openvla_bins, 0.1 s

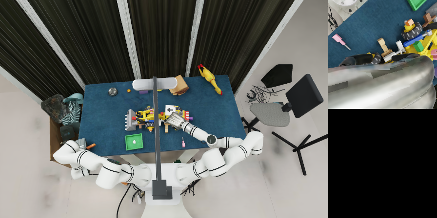R 49 102 1253, -25 39 89, -81 -59 4, 35, tips -7 88 126, -20 119 149, -18 82 83, -33 77 73, -53 77 67. L -540 274 1370, 18 34 92, -51 -77 38, 26, tips -5 93 136, 14 116 159, 19 77 104, 39 77 99, 54 76 80. Camera 1356, 0 -45 -89

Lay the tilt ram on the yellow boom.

128 128 128 128 128 128 90 128 128 128 128 128 128 128 128 128 128 128 128 128 128 128 128 129 129 128 128 128 84 128 128 128 128 128 128 128 128 128 128 128 128 128 128 128
